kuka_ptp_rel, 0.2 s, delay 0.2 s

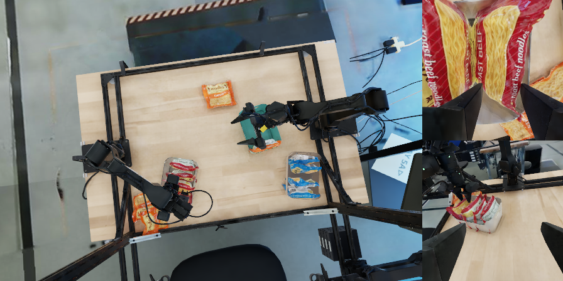R joints -2 71 47 2 -11 7, -18 -54 252, -16 91 -37, 98 10 -18, 79. L joints -43 98 70 -60 2 -22, -218 243 95, -4 1 -100, -93 37 4, 39. Camera -209 74 1448, 15 -2 -99, -15 -99 0

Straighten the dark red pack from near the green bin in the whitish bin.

R: GRIP(79.7)
L: PTP_REL {A1 -0.57, A2 -1.17, A3 -1.42, A4 1.95, A5 0.25, A6 -0.21}
L: GRIP(20.3)
